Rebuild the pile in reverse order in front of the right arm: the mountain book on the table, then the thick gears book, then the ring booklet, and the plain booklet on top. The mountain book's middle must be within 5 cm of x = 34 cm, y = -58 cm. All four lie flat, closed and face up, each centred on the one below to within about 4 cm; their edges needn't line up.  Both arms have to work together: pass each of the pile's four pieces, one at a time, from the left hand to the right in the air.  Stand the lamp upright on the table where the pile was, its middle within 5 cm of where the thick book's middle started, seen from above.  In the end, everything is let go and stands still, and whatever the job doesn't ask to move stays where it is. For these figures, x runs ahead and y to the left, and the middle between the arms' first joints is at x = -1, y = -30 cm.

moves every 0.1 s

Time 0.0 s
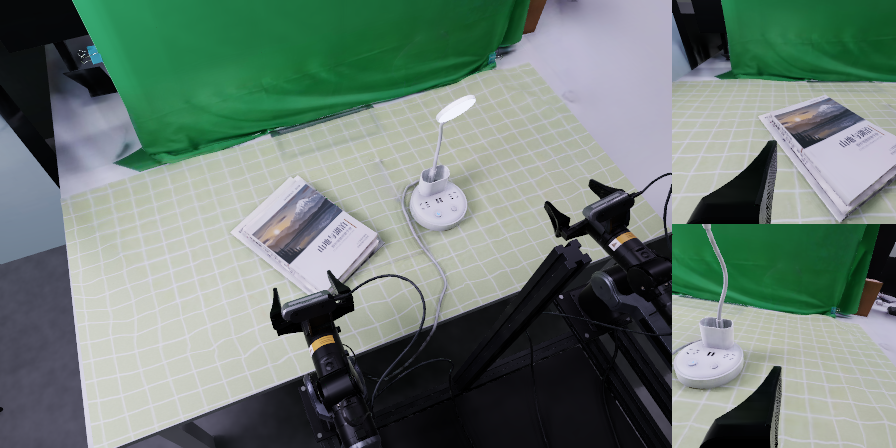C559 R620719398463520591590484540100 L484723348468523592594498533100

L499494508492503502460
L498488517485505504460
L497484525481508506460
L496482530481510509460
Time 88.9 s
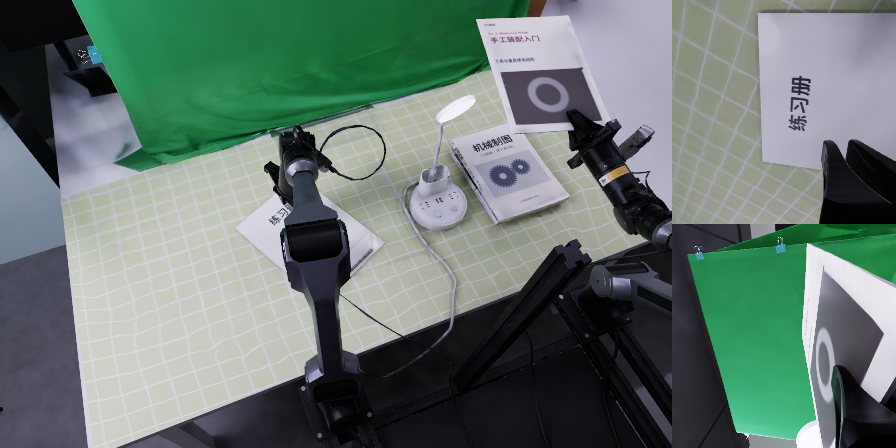C559 R614687424460483590490599514003 L473740402486599509575517436013

R506517497501498496498 L499504501
R504522497498497495498 L499504501
R505529497496496494498 L499504501
R501520497498496496498 L499503501
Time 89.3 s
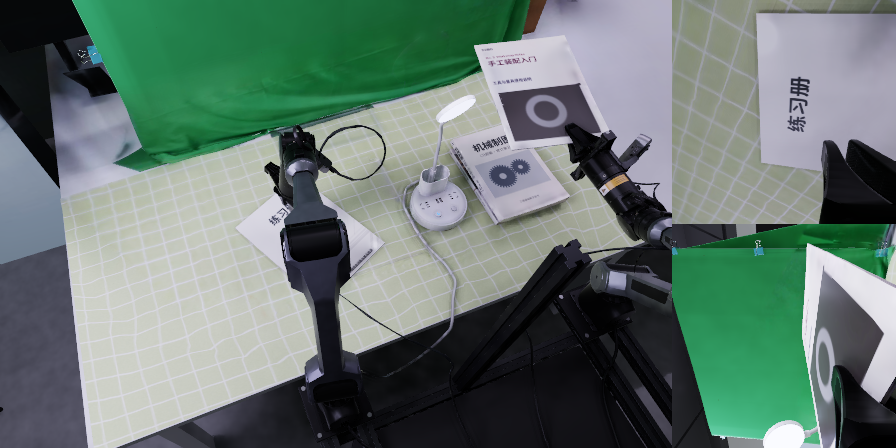C559 R618697424459492591500600508003 L474740402486599509575516436013

R498521497496494496498 L499502501
R498525498494493496498
R498528497493493495498
R495532496491491496498
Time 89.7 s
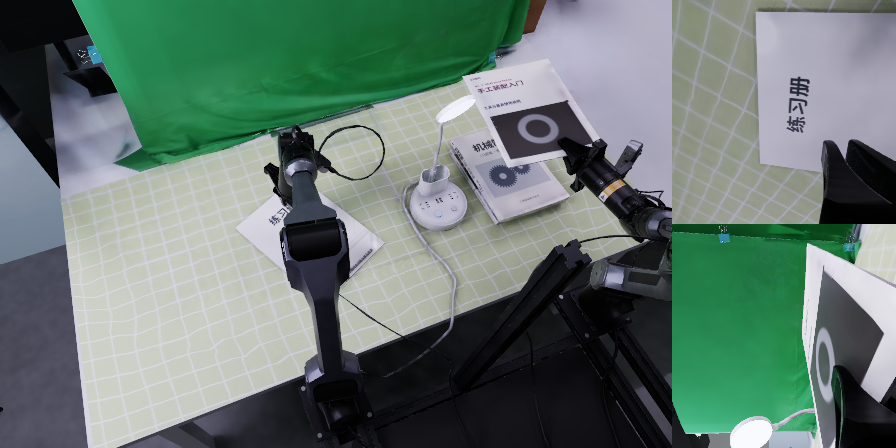C559 R619711424454508588509600496003 L474741402487599508576515437013

R495535496489490496498
R496527497492491497498
R495526496491489496498
R496528496491488496498
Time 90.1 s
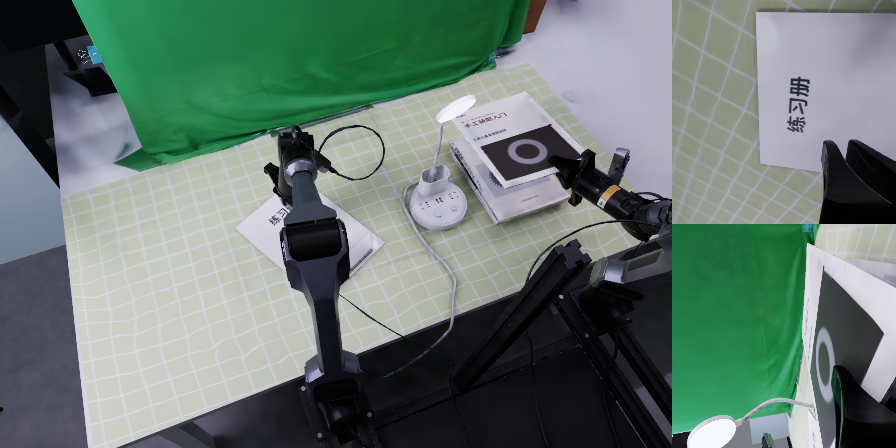C559 R618724423446525581516597480003 L474741402487599508576515437013

R497518498494490498498
R497515497495491498498
R498513498496491498498
R498513498496494497540
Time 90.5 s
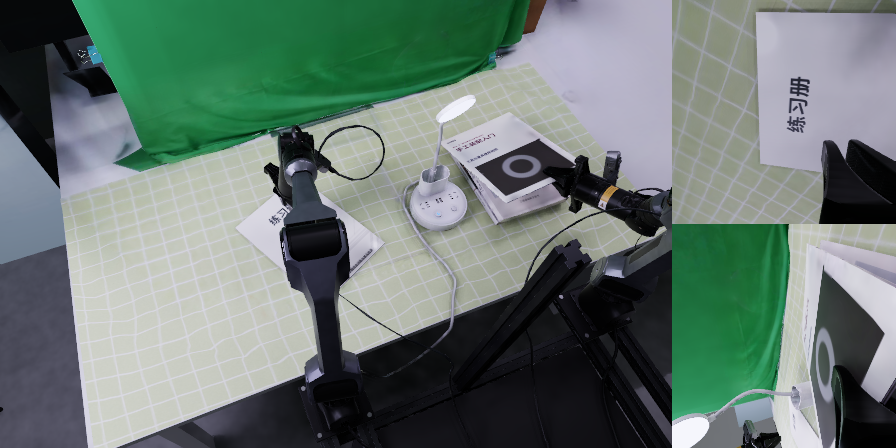C559 R618732422440535572522594474009 L474741402487599508576515437013

R498513497497496497540
R498516496497498496540
R498517496497499495540
R498517495497500495528
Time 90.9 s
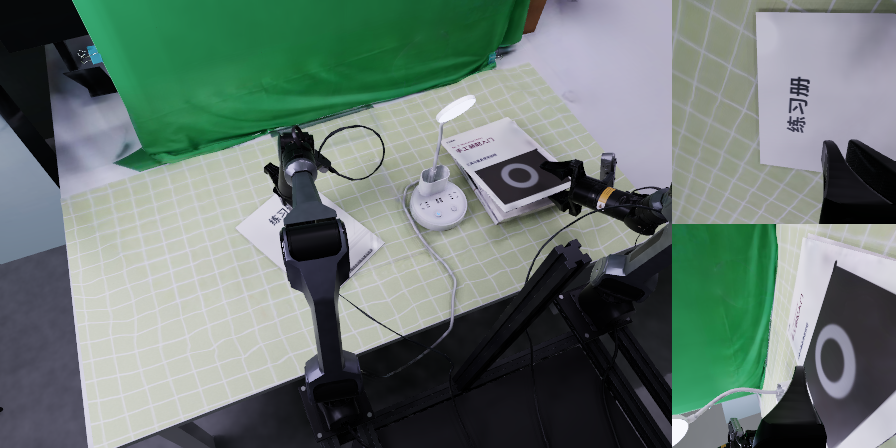C559 R618736421440540569528592472065 L474741402487599508576515437013

R499518494496501495511
R499518494496501496500
R499519495495501496500
R504513489496501497500
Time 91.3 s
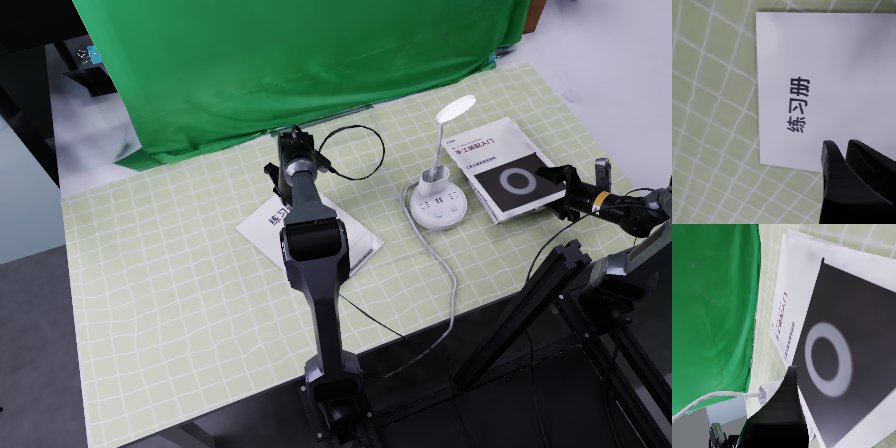C559 R618742419442546567534588468076 L474741402487599508576515437013

R509507484496501498500
R511502482497501499500
R505500486
R503499487
